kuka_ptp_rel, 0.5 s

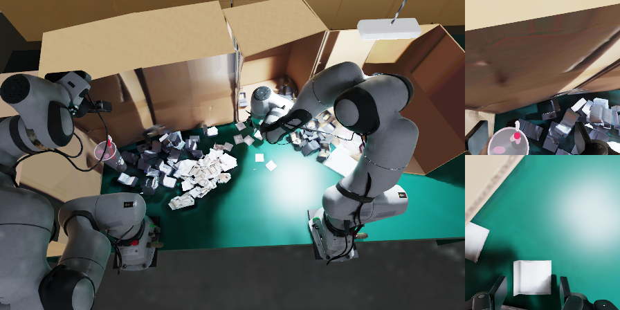R joints 1 23 29 -134 -37 152 96, 448 -146 29, 10 -7 -99, -59 -80 0, 59. L joints 4 -63 8 -159 2 123 6, 350 470 394, 47 -2 -88, 3 -100 4, 89. Camera -219 4 1156, 44 -1 -90, -4 -100 -1

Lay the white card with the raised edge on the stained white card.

R: PTP_REL {A1 2.48, A2 1.99, A3 -2.34, A4 1.37, A5 -2.05, A6 0.60, A7 2.03}
R: GRIP(59.1)
